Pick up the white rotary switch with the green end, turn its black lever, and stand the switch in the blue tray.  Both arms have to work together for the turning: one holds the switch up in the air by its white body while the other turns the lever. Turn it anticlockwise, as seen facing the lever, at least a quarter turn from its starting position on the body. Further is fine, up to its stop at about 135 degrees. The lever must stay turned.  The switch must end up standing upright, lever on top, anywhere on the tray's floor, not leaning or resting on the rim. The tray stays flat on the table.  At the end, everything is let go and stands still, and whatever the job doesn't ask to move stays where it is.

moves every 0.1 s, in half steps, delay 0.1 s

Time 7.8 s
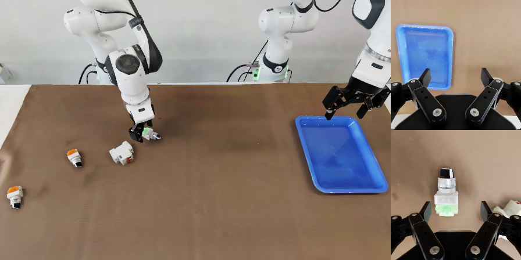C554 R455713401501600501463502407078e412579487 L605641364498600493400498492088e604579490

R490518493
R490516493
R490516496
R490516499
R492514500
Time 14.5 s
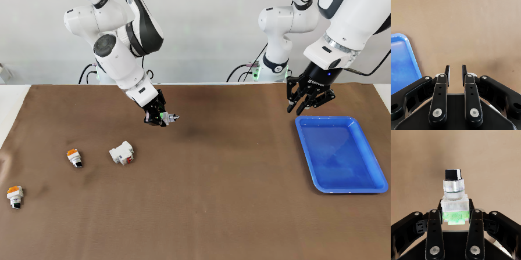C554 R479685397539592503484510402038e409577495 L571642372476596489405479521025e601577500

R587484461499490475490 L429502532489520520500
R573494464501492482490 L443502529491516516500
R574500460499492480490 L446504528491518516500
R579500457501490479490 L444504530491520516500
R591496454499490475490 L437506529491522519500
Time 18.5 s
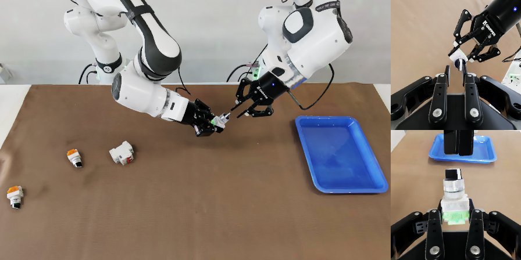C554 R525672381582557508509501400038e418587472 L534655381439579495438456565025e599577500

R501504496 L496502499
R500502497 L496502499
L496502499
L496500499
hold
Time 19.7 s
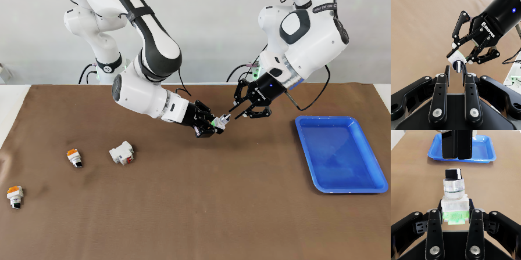C554 R525673380582557508509501400038e419587471 L532657381439579492437458565025e599577500

L488510510497498500500
L490508507
L495506506
L493506504
L492508503
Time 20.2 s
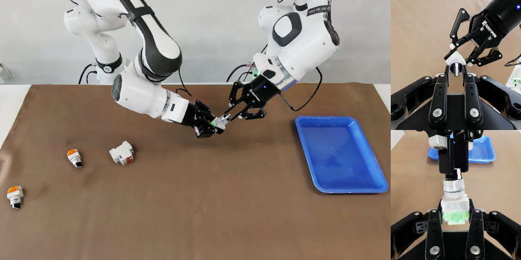C554 R525673380582557508509501400038e419587471 L530659382439579491436458565025e598577500

L492506503
L493506502
L494504500
L496502499
L497502500
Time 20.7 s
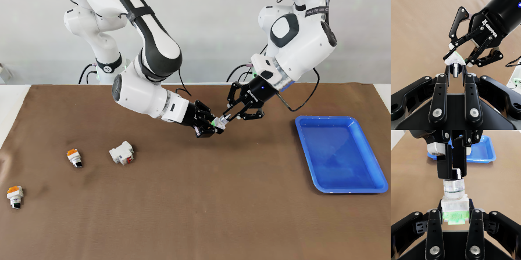C554 R525673380582557508509501400038e419587471 L529660382439579491436459565025e598577500

L497500500499500499476
L497500500499500499476
L499500501499500499477
L499500501500500500491
L500500503500500500491
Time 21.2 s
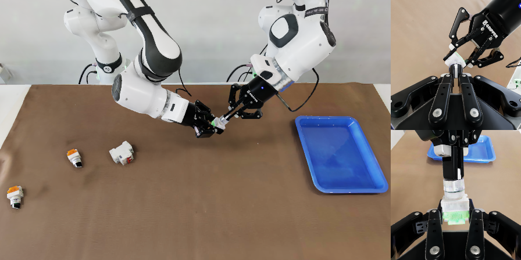C554 R525673380582557507509501400038e419587471 L528660382439579490436459565009e598577500

L500500503500500500491
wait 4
L500500503528464505491
L500500503555428508491
L500500503578398511491
L500498503585390512491
L500498503565416509491
L500498503568414509491
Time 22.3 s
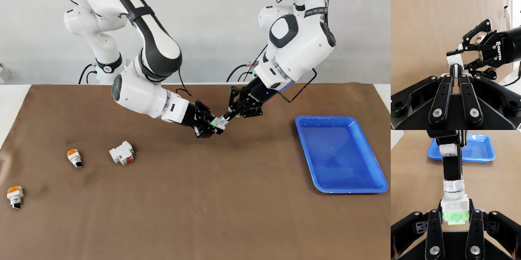C554 R525673380582557508508501400038e419587471 L529661382439579490421439505009e598577500

L499498504575404511491
L499498504588388512491
L499498504590386513491
L500498503567414508491
L500498503568412509491
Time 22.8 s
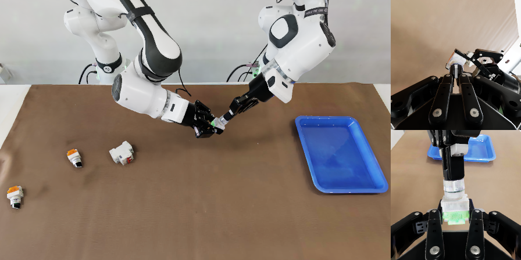C554 R525673380582557508508501400038e419587471 L529661382439579490447450432009e598577500

L500498503575404511491
L500498503560426507491
L500498503535456503491
L500498503518480501491
L500498503510490498491
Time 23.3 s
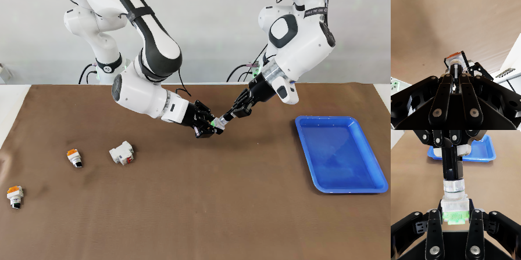C554 R525673380582557508508501400038e419587471 L528661382439579490481473405009e598577500

L500498503507494498491
L500498503506496500491
L500498503504496498491
L500498503504496498491
R501498501500500500524 L500498503504496498491
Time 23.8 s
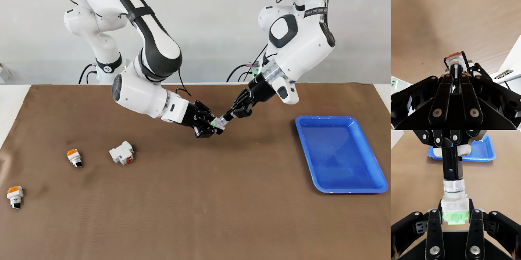C554 R525673380582557508508501400038e419587472 L528661382439579490482474405009e598577500

R501498501500500500524 L500498503504496498491
R501498501500500500524 L500498503504496498491
R501498501500500500518 L501498501504496498491
R496506496500502500505 L504496498
R491514492 L507496498
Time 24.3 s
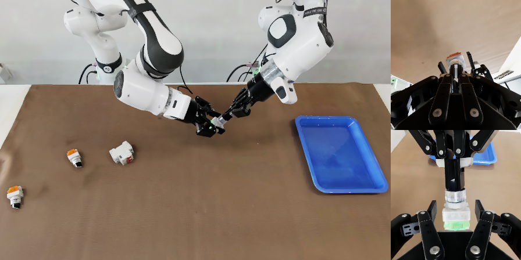C554 R526671382582557508510500400061e419587472 L527661383439579490483475404009e598577500

R490516490 L508496497
R490516490 L507496498
R491514489 L507496498
R491512489 L507496498
R493510487 L507496498
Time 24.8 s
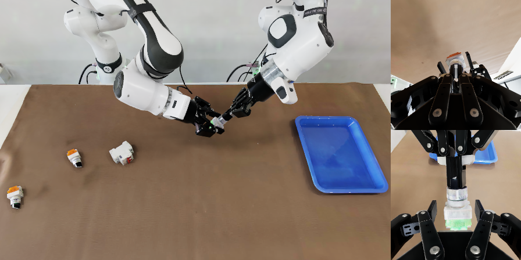C554 R526672382582557508509500400062e419587473 L528661383439579490484476404009e598577500

R494510489 L507496498
R478498488 L525482499503500494491
R464488485 L544468503503500491491
R447476486 L569462505502502483491
R435466491 L591460509505502477491
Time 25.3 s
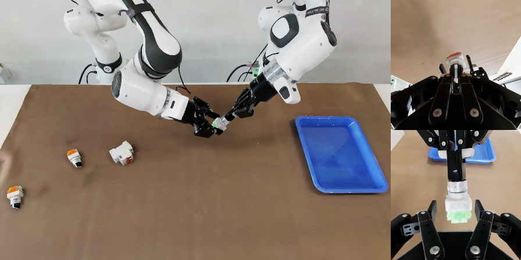C554 R523670380582557507508500400062e417586474 L532660382441580490484477404009e598577500

R431462495 L599462511505502474491
R428460498 L605472511505502474491
R429462499 L605480511504502476491
R431466501 L605488511505502477491
R441474502 L606494510505502477491
